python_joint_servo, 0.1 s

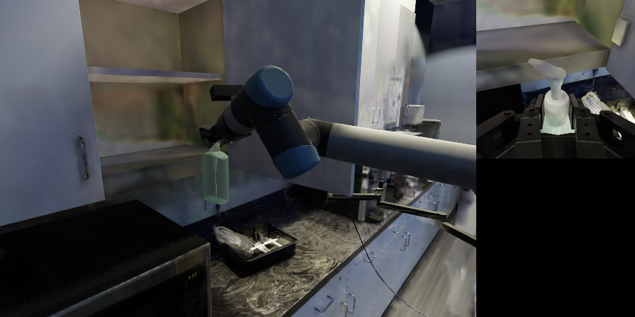R joints -194 -94 87 -140 -120 18, 575 -136 609, 58 -67 -47, -76 -66 1, 25. Camera 351 542 729, 23 -95 -22, -97 -24 0
arm.servo_j([-3.391, -1.647, 1.527, -2.447, -2.100, 0.312])
arm.gripper.move(0.025)

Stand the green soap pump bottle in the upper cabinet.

arm.servo_j([-3.402, -1.496, 1.247, -2.349, -2.004, 0.245])
arm.gripper.move(0.000)
